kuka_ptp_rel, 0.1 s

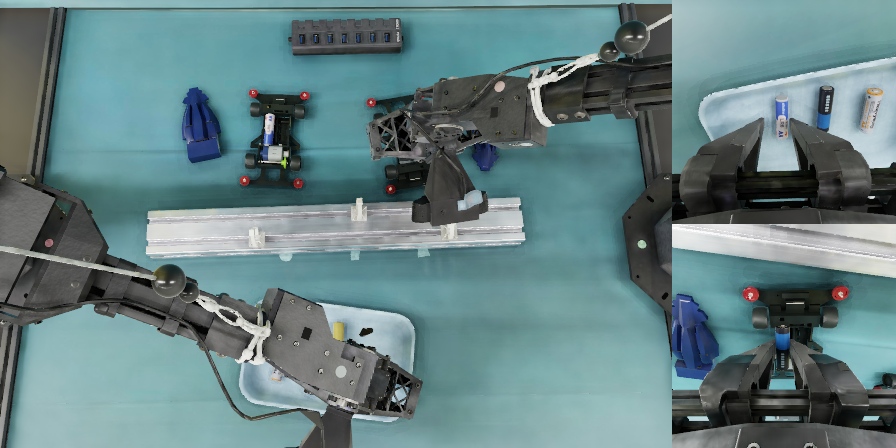R joints -16 17 23 -15 45 -105, 149 -102 31, 21 3 -98, -17 99 -1, 12. L joints -19 37 -12 0 64 89, -166 -10 27, 0 -2 -100, 32 95 -2, 26. Camera -180 9 792, 27 0 -96, 0 -100 0

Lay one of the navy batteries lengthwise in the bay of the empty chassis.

R: PTP_REL {A1 0.00, A2 -0.03, A3 0.14, A4 -0.04, A5 -0.11, A6 0.04}
R: GRIP(0.0)
L: PTP_REL {A1 0.00, A2 0.01, A3 0.07, A4 0.00, A5 -0.04, A6 0.00}
L: GRIP(26.3)
